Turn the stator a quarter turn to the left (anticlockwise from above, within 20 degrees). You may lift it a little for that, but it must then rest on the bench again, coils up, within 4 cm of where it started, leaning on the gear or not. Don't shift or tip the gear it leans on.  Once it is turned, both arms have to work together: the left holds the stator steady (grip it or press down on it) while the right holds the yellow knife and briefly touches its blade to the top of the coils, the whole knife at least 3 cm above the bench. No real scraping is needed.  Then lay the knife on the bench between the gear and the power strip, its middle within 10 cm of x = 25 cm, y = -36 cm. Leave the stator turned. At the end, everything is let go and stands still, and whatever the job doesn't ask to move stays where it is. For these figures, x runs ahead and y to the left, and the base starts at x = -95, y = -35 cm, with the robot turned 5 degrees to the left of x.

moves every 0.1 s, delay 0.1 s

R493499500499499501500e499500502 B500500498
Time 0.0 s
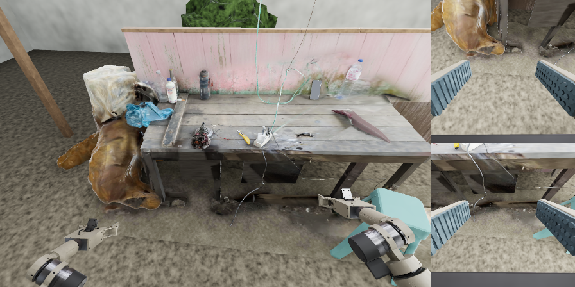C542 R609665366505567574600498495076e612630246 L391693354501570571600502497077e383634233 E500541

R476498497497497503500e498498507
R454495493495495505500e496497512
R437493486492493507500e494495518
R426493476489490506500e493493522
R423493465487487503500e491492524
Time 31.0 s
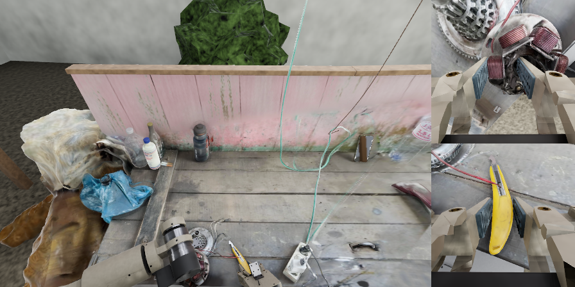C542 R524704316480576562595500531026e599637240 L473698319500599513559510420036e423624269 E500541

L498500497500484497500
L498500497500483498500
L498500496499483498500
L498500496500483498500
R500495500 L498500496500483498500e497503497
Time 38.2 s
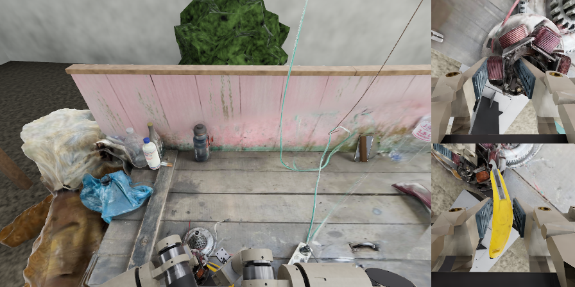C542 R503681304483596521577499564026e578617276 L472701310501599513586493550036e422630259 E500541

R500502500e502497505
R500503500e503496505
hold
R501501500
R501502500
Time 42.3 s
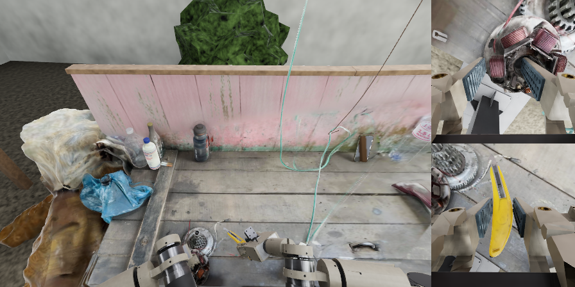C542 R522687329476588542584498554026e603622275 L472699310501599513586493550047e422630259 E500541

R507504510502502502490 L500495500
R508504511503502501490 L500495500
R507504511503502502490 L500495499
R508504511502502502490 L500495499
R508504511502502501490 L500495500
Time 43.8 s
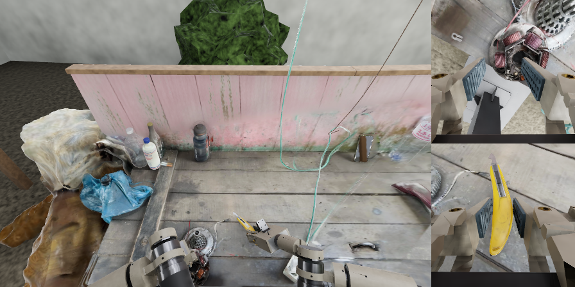C542 R533695344472579555589499546026e611625270 L471690309501599513586493550047e422629260 E500541

R501507501 L496491499
R501507501 L496492499
R501506501 L496492500
R500505500 L497493500
R500505500 L497494500
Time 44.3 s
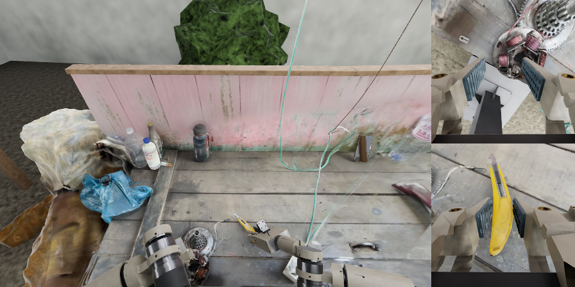C542 R533699345472579555589499546026e610626269 L469685308501599513586493550047e422629261 E500541

R500505501 L497494500
R500504501 L498495499
R500503500 L498496499
R500503500 L498496500
R500503500 L498496500
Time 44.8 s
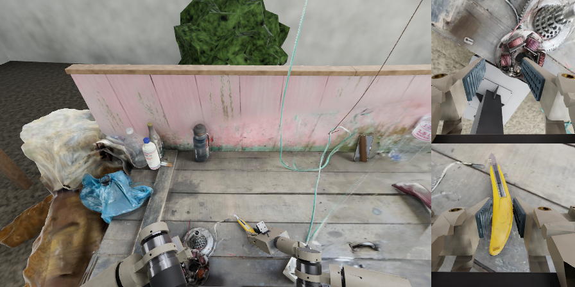C542 R533701345472579555589499546026e610626269 L467682308501599513586493550047e422629261 E500541

R500502500 L499497500
R500502500 L499497500
R500502500 L498497500
R500502500 L499497500e496500505
L499498500e496499505
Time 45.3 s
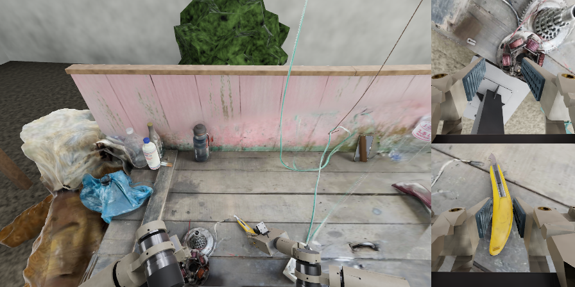C542 R533702345472579555589499546026e609626268 L467681308501599513586493550047e421629261 E500541

R499501500 L498498501
R499502500 L499498500
L499498500
R500501500 L499498500
R500501500 L499498500
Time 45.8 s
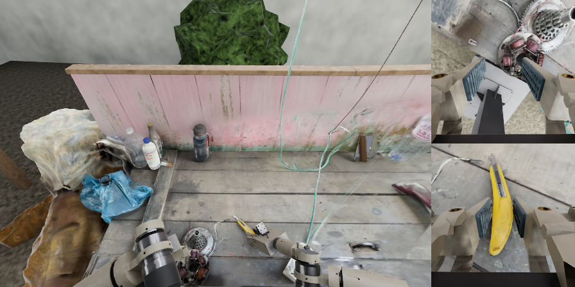C542 R533703345472579555589499546026e609626268 L466680308501599513586493550047e420629262 E500541

R500501500 L499498500
R500502500 L499498500
L499498500
R500501500 L499498500
L499498500
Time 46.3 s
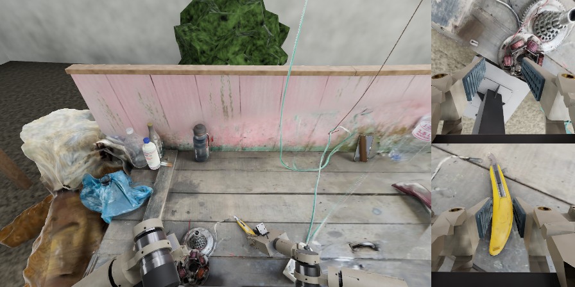C542 R533704345472579555589499546026e609626268 L465679308501599513586493550047e420629262 E500541

hold
hold
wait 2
R500501500500501500531
R500501500500501500531
R500500500500500500526
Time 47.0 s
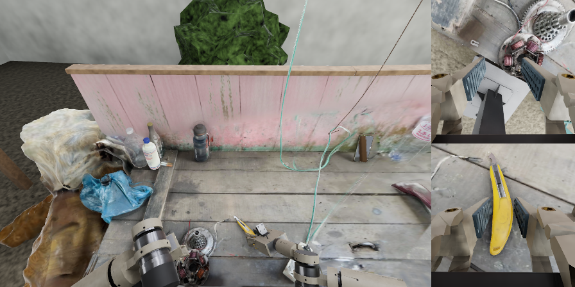C542 R533704345473579555589499545048e609627268 L465678308501599513586493550047e420629262 E500541

R500500500500500500508
hold
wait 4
R500494500
R500488500
R500487500
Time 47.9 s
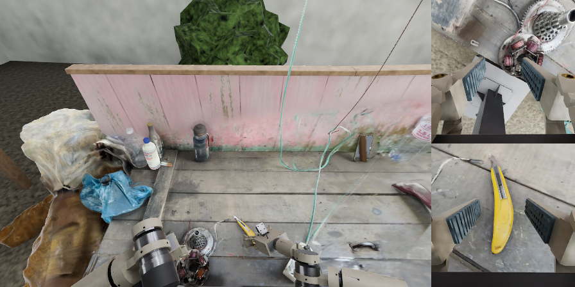C542 R533701345473579555589499545055e609626268 L465678308501599513586493550047e420629262 E500541

R501487499
R501487499
R501487499
R501488499
R501488498
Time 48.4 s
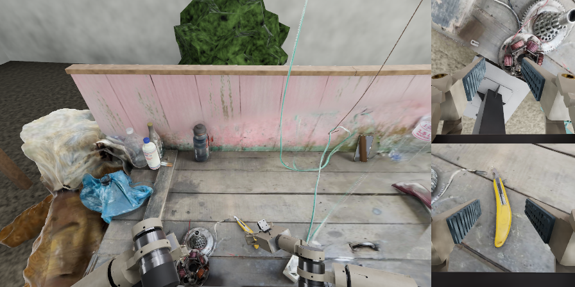C542 R533695344473579555589499545055e612625269 L465678308501599513586493550047e420629262 E500541

R502488497
R502488497
R502487497
R502487497
R502487497
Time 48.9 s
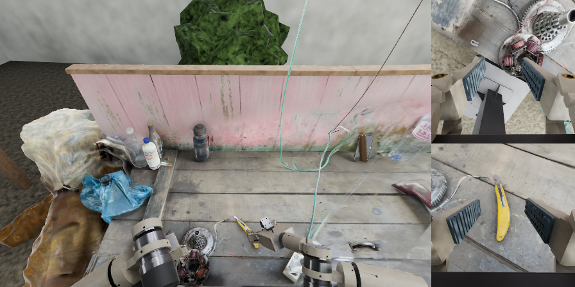C542 R534687342473579555589499545055e614624270 L465678308501599513586493550047e420629262 E500541

R501491498
R501492498
R502488497
R502487497
R501491498
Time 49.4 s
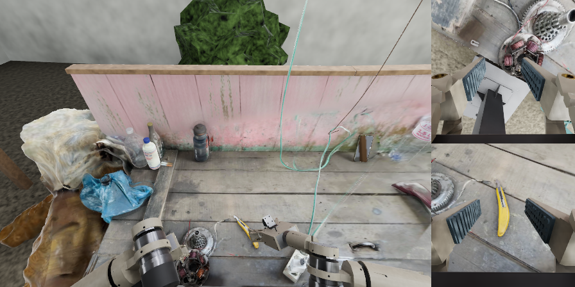C542 R535681341473579555589499545055e616624271 L465678308501599513586493550047e420629262 E500541

R500496499
hold
hold
hold
hold
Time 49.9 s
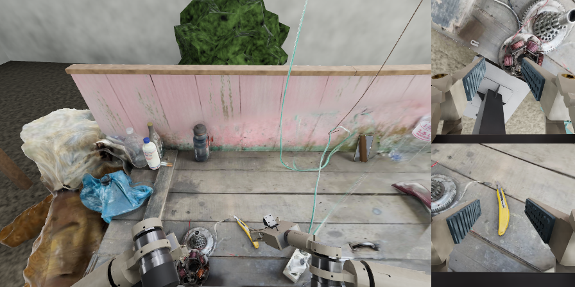C542 R535680340473579555589499545055e616623271 L465678308501599513586493550047e420629262 E500541

hold
hold
hold
hold
hold
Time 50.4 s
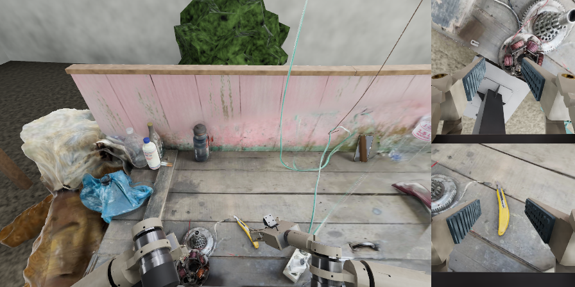C542 R535680340473579555589499545055e616623271 L465678308501599513586493550047e420629262 E500541

hold
hold
hold
hold
hold
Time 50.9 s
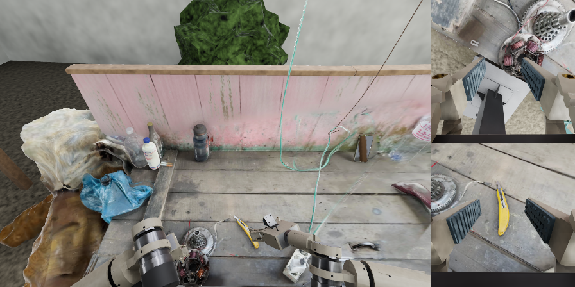C542 R535680340473579555589499545055e616623271 L465678308501599513586493550047e420629262 E500541

done
